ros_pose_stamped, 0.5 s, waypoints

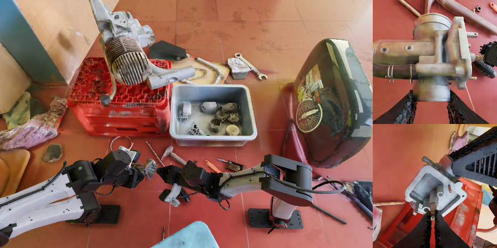R 141 95 125, 37 86 -35, -14 43 89, 6. L 120 176 120, 31 -44 -84, -31 -88 35, 33. Camera -169 -14 946, 54 1 -84, 2 -100 0
right_pose: {position: {x: 0.1412, y: 0.0947, z: 0.1254}, orientation: {x: 0.041, y: 0.822, z: 0.532, w: 0.200}}
right_gripper: {position: 0.0062}
left_pose: {position: {x: 0.1204, y: 0.1755, z: 0.1198}, orientation: {x: 0.952, y: -0.124, z: 0.189, w: 0.207}}
left_gripper: {position: 0.0328}

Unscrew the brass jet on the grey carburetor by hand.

right_pose: {position: {x: 0.1290, y: 0.0883, z: 0.1244}, orientation: {x: -0.015, y: 0.827, z: 0.522, w: 0.207}}
right_gripper: {position: 0.0201}
left_pose: {position: {x: 0.1198, y: 0.1764, z: 0.1176}, orientation: {x: 0.953, y: -0.130, z: 0.183, w: 0.203}}
left_gripper: {position: 0.0000}
